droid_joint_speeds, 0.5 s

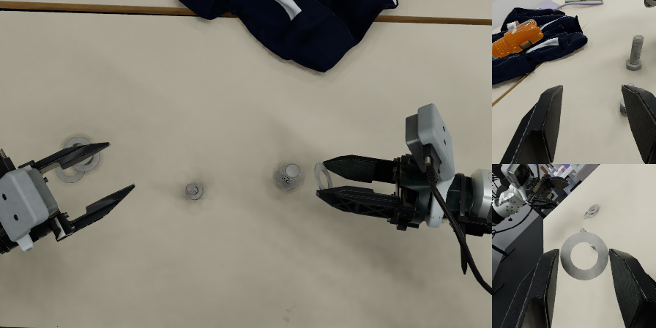R joints -42 -52 19 12 71 43 58, 296 -76 122, 20 97 -13, 71 -23 -66, 35. L joints -28 71 -24 5 -54 -11 -48, 314 147 116, 47 -84 -26, -88 -46 -10, 43. Camera 241 10 683, 13 0 -99, -3 -100 0

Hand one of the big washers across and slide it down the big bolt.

[0.27, -0.13, -0.01, -0.47, -0.31, -0.26, -0.37, 1.00, -0.38, 0.03, -0.25, 0.28, 0.18, 0.57, 0.01, 0.48]
